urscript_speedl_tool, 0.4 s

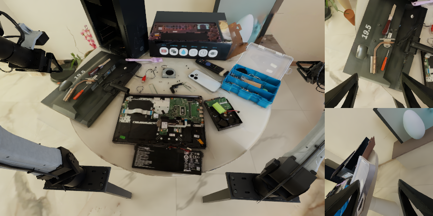R 663 496 578, -44 13 89, 66 72 22, 65. L -416 347 420, 6 87 49, 99 0 -13, 71. Camera 556, -2 82 57, 100 3 0

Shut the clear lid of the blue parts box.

speedl(in_tool([-0.019, -0.051, 0.080, 0.03, -0.04, -0.09]), a=5) # right
rq_move(84) # right
speedl(in_tool([0.000, 0.000, 0.000, 0.00, 0.00, 0.00]), a=5) # left
rq_move(72) # left
